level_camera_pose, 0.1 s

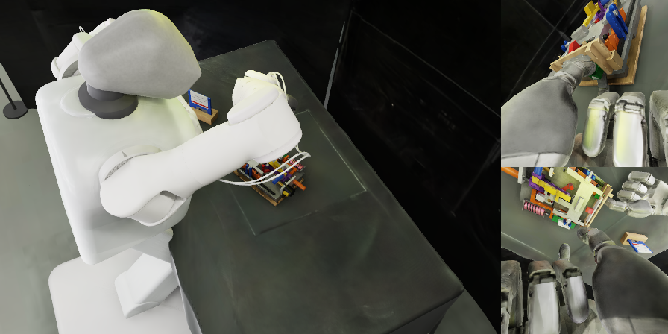R 72 1012 917, -3 99 -11, -86 -8 -50, 24, tips -48 -79 197, -45 -110 197, -27 -77 97, -8 -80 92, 11 -86 81. L -25 1174 935, 90 8 -42, -10 100 -3, 11, tips -43 83 192, -45 103 191, -27 78 98, -5 79 94, 13 85 84. Camera 1223, 1 80 61, 100 -1 0
R518753479497599489414492450024t500500500i500500500m500500500r500500500l500500500 L494794484590508458490600497011t500500500i500500500m500500500r500500500l500500500

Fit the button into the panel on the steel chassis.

R518753479497599490414492450027t500499500i500501500 L494793484590507457491600497000
